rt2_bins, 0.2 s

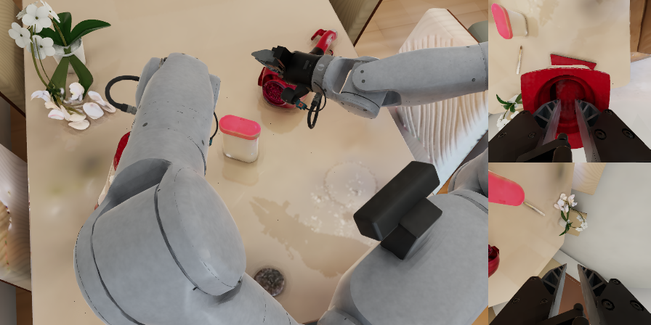R 525 -225 311, 95 21 -24, 11 50 86, 17. L 454 115 346, 36 12 -92, -62 77 -15, 19. Camera -28 320 1106, 40 -37 -84, -67 -74 0

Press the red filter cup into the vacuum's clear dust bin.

0 128 128 128 128 128 128 202 129 128 125 128 128 128 255
